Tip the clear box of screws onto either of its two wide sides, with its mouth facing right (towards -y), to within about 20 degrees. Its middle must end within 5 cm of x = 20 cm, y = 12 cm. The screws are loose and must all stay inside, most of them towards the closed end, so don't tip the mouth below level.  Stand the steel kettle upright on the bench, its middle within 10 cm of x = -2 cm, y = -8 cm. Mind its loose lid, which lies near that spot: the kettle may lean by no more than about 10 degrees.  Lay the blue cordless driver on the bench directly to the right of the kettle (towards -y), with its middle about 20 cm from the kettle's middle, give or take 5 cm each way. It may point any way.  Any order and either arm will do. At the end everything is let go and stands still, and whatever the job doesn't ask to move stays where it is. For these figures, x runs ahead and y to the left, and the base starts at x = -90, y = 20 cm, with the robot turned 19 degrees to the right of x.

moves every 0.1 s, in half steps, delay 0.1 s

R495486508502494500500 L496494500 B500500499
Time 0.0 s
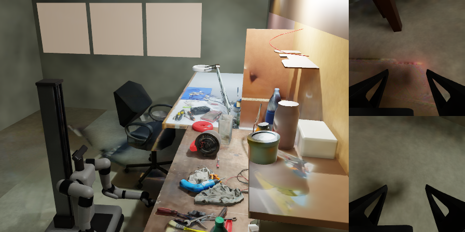C519 R477888632573567484495481402089e360834650 L488889771573568507490520403089e371833770

R491468507500490502500 L494484504500500500500
R476438524502476504494 L482472503496500500493
R463422539502464506494 L470464506494498500493
R456408546502458506492 L459454509492498501488
R452406546505458508495 L450448508492498503492
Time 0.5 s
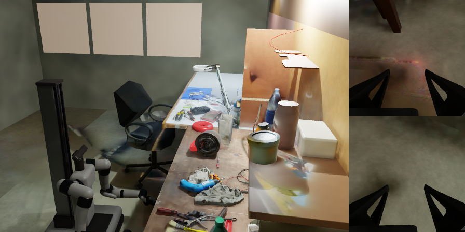C519 R471872642573568504518486403081e353831640 L482882770573569503490515402079e365835771

R450404546505458508493 L448446506490498503488
R453400540502458506495 L448444506490498503493e456512502
R453402542502458506493 L448446506490500503489
R454400546502458506495 L450446502490500501492
R456400546502458506493 L456452500490498501490
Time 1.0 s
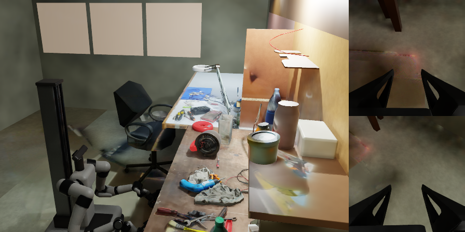C519 R460850655563570534551495414070e348823626 L470869770571570498491506401062e355837773

R458396546502460504495 L460458503492498503495
R465412535500466504495 L470464502494500502494
R470426531500470504500e515440459 L478468502494500500500
R481452518500482502500e511450467 L486480501
R490466505498490498500 L490486503
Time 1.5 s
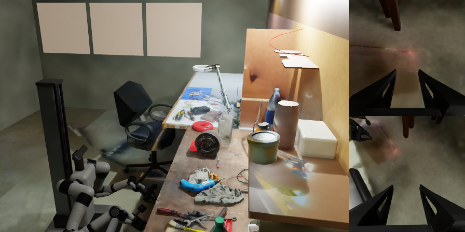C519 R450830667546570555575502434062e350811615 L462860771570571494492500400052e350838773

R498482500496494498500 L496492500
R503490494 L500494502e499496510
R505492494 L502496502e501496510
R502494496 L503494510
R502496498 L503494512
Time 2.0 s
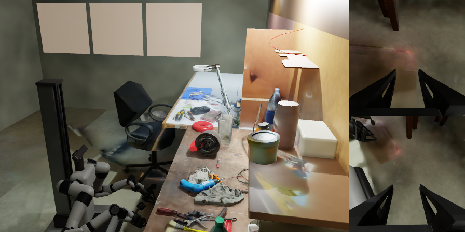C519 R449827667544570556577502437062e350806612 L461859769570571492491498400052e349838773

R504496496 L505494510
R504498496 L504496506
R500498498 L502498506
R500500500
hold
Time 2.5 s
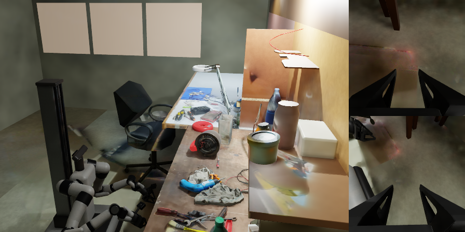C519 R449826667544571555578501437062e351806612 L460859770569572493492499400052e349838773

hold
R500486502e500488500 L500484500e500486498
R500472500e500474500 L500472500e500472500
R500460500e500464500 L500458498e500462500
R500458500e498462502 L500460498e500458498
R500456498e498456502 L500456496e500454498
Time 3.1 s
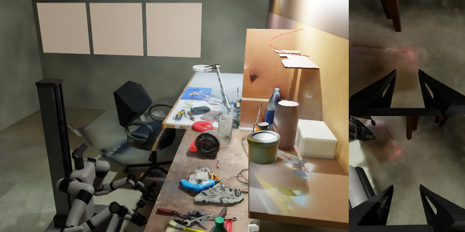C519 R449822667544571555578501437062e351802612 L461855771570571495493500400052e349834773

R500454500e498456500 L499454492e500454498
R500456500e498458500 L499454492e500456498
R500456500e498458500 L499456492e500456498
R498456500e498458500 L500458494e500458500
R498456500e498458500 L497458492e500458500
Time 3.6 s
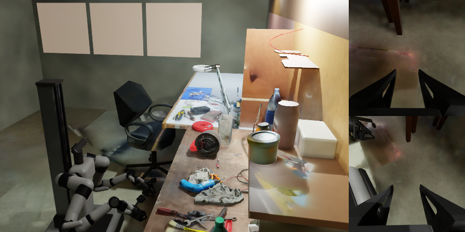C519 R449813667544571555578500437062e351793612 L461846772570571495493500400052e349825773

R498458500e498458500 L499456492e500458498
R500456500e498458500 L499456492e500456498
R500456500e498458502 L499456492e500456500
R500456500e498458500 L497456492e500456500
R498456500e498458500 L498458494e500458498
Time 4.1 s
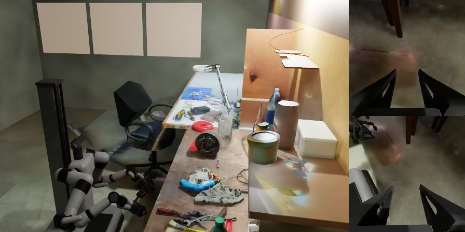C519 R449804667544571555578500437062e351784612 L461837772570571495493500400052e349817773

R498456500e498458500 L499458492e500458498
R500456500e498458500 L499456492e500456498
R500456500e498458500 L500456494e500456500
R498456500e498458500 L500456494e500456500
R498458500e498458500 L499456492e500458498
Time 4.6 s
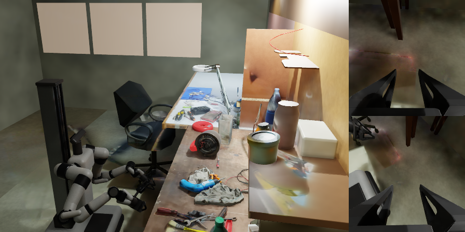C519 R449796667544571555578500437062e351775612 L461829771570571495493500400052e349808773

R498456500e498458500 L499456492e500458498
R500456500e498458500 L499458492e500456498
R500456500e498458500 L499456492e498456498
R500456500e498458500 L497456492e500456498
R498456500e498458500 L498456494e500458500
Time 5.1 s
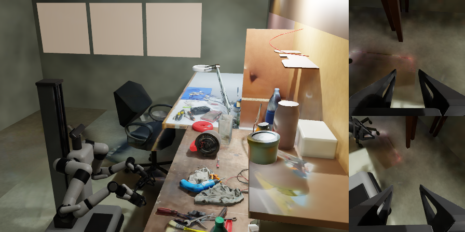C519 R449787667544571555577500437062e351766612 L461820771570571495493500400052e349799773

R498456500e498458500 L500458494e500458500
R500456500e498458500 L499458492e500456498
R500456500e498458500 L499456492e500456498
R498456500e498458500 L500456494e500456498
R498456500e498458500 L500456494e500458500
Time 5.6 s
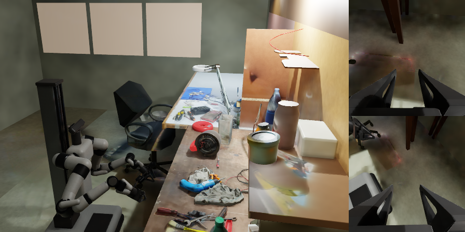C519 R449777667544571555577500437062e351757612 L461810772570571495493500400052e349789773

R500456500e500458500 L499456492e500456500
R500456500e500458500 L499456492e500456498
R498456502e498458500 L499456492e500456498
R498456502e498458500 L497456492e500456498
R498456500e498458500 L497456492e500458498
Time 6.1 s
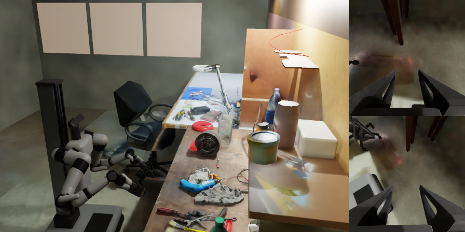C519 R449768667544571555577500437062e351748612 L461801772570571495493500400052e349781773

R498456500e498458500 L500456494e500458500
R500456500e498458500 L500458494e500456500
R500456500e498458502 L499458492e500456498
R500456500e498458500 L499456492e500456498
R498456500e498458500 L500454494e500458500
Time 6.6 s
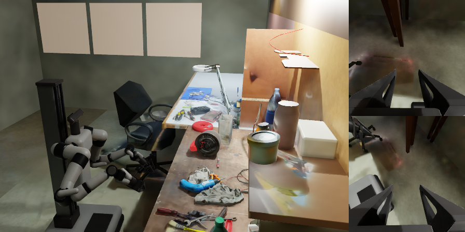C519 R449761667544571555577500437062e351740612 L461794772570571495493500400052e349773773

R498458500e498458500 L499456492e500458500
R500458500e498458500 L499458492e500458498
R500456500e498458500 L499456492e500456498
R498456502e498458502 L500456494e500456498
R498456502e498458500 L499456492e500456500
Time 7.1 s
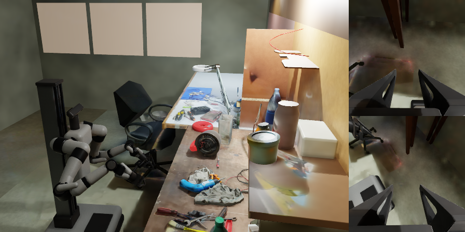C519 R449752667544571555577500437062e351731612 L461785772570571495493500400052e349764773

R500456500e498458500 L499456492e500458500
R500456500e498458500 L497456492e500458498
R498456500e498458500 L499456492e500458498
R498458500e498458500 L500458494e500456498
R498458500e498458500 L500458494e500456500
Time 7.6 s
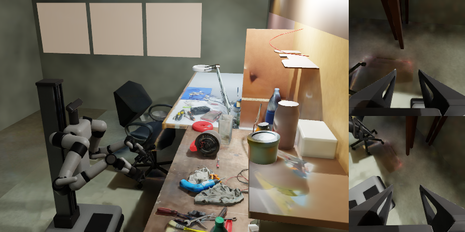C519 R449743667544571555577500437062e351723612 L461776771570571495493500400052e349755773

R498456500e498458500 L498456494e500456500
R500456500e500458500 L500456494e500458498
R500456500e500458502 L499456492e500458498
R500456500e498458502 L499456492e500456498
R498456500e498458500 L497456492e500456500
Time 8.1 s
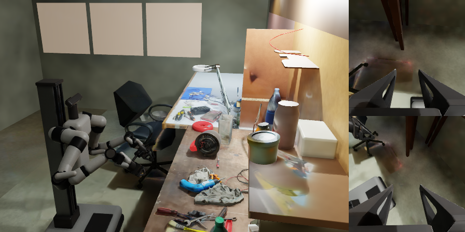C519 R449734667544571555577500437062e351714612 L461767771570571495493500400052e349747773

R498456500e498458500 L498456494e500456500
R500456500e498458500 L500458494e500458498
R500468500e498470500 L500470494e500468498
R498482502e498484500 L499482492e500482498
R498494500e498496502 L499494492e500494498
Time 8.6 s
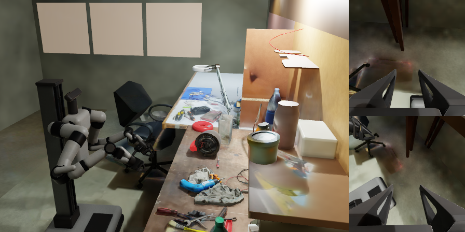C519 R449727667544571555577500437062e351706612 L461760771570571495493500400052e349739773

Re498498502 L500498494e500496498
Re498498500 L500498494e500496498
Re498498502 L499498492e500496498
L500498496
L500498496
L500498496
L500498496
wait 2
R500484502e500486502 L500484498e500484500
R500470502e500472502 L500470500e500470498
R500460502e500462500 L500460500e498460500
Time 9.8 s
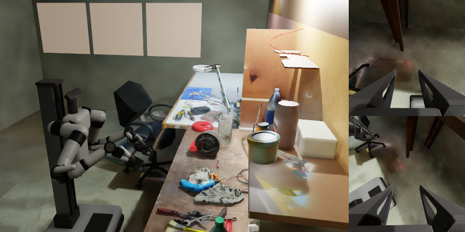C519 R449724667544571555578500437062e351704612 L461758771570571494492499400052e349737773

R500458500e498458500 L498456502e498458500
R500458500e498458500 L498456504e498458500
R500460500e498458500 L498456504e498456500
R500460500e498458500 L498456504e498456500
R500458500e498458500 L500456504e500456500
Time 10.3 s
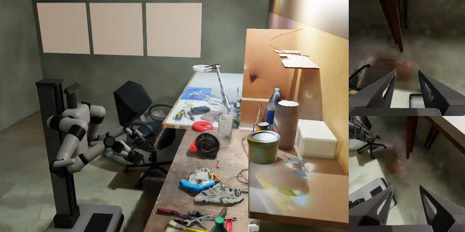C519 R449716667544571555578500437062e351696612 L461750770570571493492499400052e349729773

R500458500e498458500 L500456504e500458500
R500458500e498458500 L498458504e498458500
R500458500e498458500 L498456504e498456500
R498460500e498458500 L500456504e498456500
R500460500e498458500 L500456504e500456500
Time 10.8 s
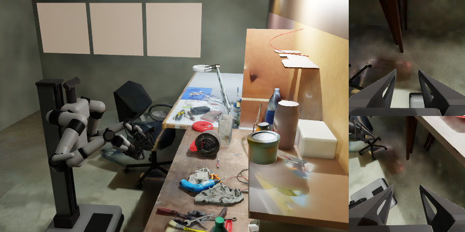C519 R449707667544571555578500437062e351687612 L461740770570571493492499400052e349719773

R500458500e500458500 L500456504e498458500
R500458500e500458500 L500456504e498456500
R500458498e498458500 L498456504e498456500
R500458500e500456500 L498456504e498456500
R502458498e500456500 L500456504e498456500
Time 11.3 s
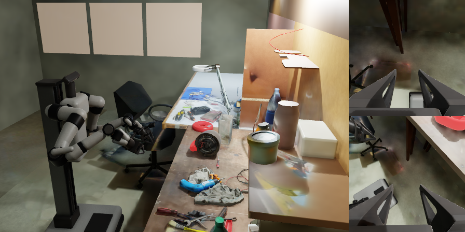C519 R449698667544571555578501437062e351678612 L461731770570571493492499400052e349711773

R502458498e500458500 L500456504e500456500
R500458498e500458500 L500456504e498458500
R500458498e498458500 L500456504e498458500
R502458498e500456500 L498456504e498456500
R500458500e500456500 L498456504e498456500
